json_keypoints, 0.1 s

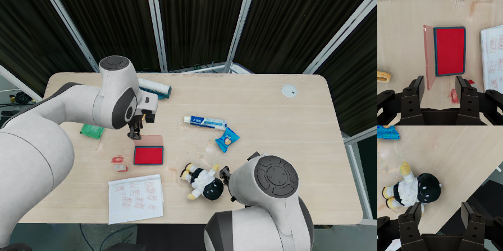R 317 -158 235, 1 1 -100, -74 -68 -1, 52. L 512 178 163, -18 1 -98, -98 -4 18, 41. Camera 253 -22 905, 37 2 -93, 7 -100 1
{"right": {"points": [315.3, -158.5, 354.6, 343.2, -133.6, 235.0, 290.5, -182.2, 234.1]}, "left": {"points": [534.0, 177.5, 281.2, 482.7, 176.9, 168.6, 542.2, 179.5, 157.8]}}

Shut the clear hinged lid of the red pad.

{"right": {"points": [313.6, -147.8, 333.9, 336.7, -121.2, 213.7, 289.9, -175.3, 214.0]}, "left": {"points": [556.5, 165.9, 264.4, 502.2, 161.4, 153.4, 561.0, 165.8, 140.8]}}
